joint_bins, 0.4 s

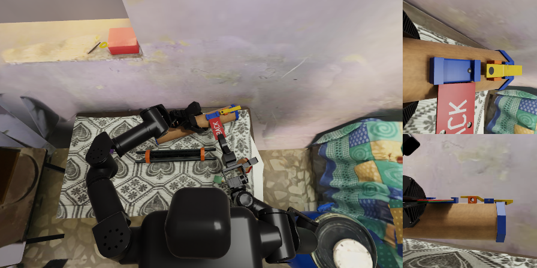R joints 6 -41 49 -127 -109 -42 5, 433 -117 144, 96 27 1, 1 0 -100, 3. L joints -78 31 -89 -85 59 33 -23, 538 -44 94, 19 -68 -71, -96 -27 0, 78. Camera 72 -13 1153, 35 -1 -94, -4 -100 -1

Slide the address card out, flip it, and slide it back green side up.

130 127 128 126 129 127 128 0 128 128 128 128 128 128 128 166
